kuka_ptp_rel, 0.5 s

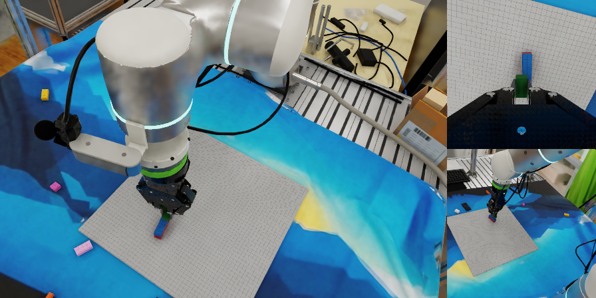R joints 10 -31 0 107 3 46 -4, 600 9 64, -1 0 -100, 19 -98 0, 14. Camera 845 200 689, -57 -22 -79, -48 87 10

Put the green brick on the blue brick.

PTP_REL {A1 -0.54, A2 -0.72, A3 0.28, A4 -1.37, A5 -0.14, A6 -0.66, A7 -0.95}
GRIP(4.0)
